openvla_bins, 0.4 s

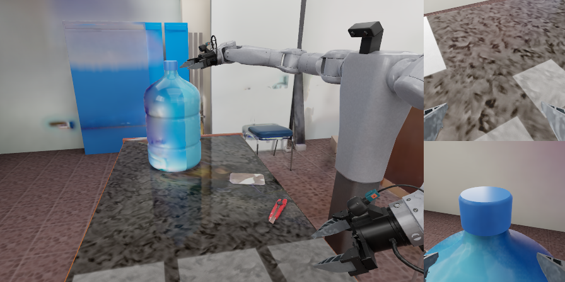R -120 -338 1242, -85 40 -35, -48 -30 82, 82. L 216 224 547, -77 48 43, 28 -35 90, 83. Camera 571, 0 -94 -34

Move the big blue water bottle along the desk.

108 137 119 128 128 128 253 128 128 128 128 128 128 255
